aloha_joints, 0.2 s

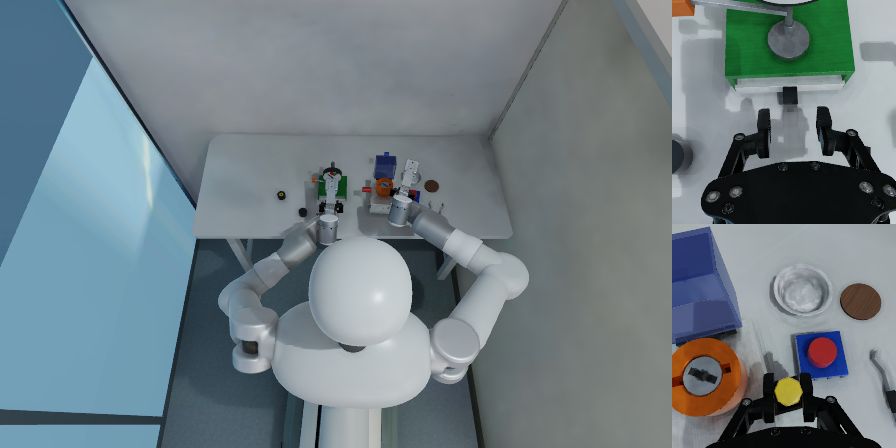R joints 75 34 -86 -90 116 11 -70, 608 -168 120, 73 -16 -67, -21 -98 -1, 19. L joints -39 21 53 -94 -80 33 67, 571 91 64, 77 2 -64, 3 -100 0, 33. Camera -165 26 1303, 46 3 -89, 7 -100 0
[-0.685, 0.375, 0.928, -1.646, -1.398, 0.580, 1.163, 0.47, 1.309, 0.597, -1.499, -1.567, 2.029, 0.194, -1.216, 0.27]

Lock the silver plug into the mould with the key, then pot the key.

[-0.685, 0.375, 0.928, -1.646, -1.398, 0.580, 1.163, 0.45, 1.300, 0.596, -1.506, -1.560, 2.020, 0.186, -1.208, 0.07]
